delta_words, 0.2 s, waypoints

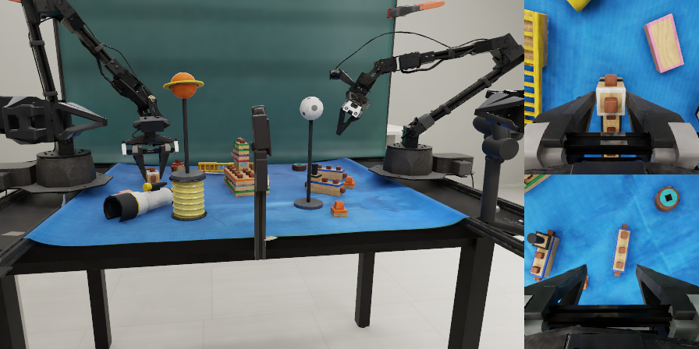R 238 111 1112, -48 86 16, 29 -1 96, 56. L -305 230 992, 9 97 -24, -93 -1 -37, 31. Camera 274, 0 22 98, 100 0 0

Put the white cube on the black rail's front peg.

R right 0 tipaway 0 open 1 L right 1 down 4 tipaway 0 close 10
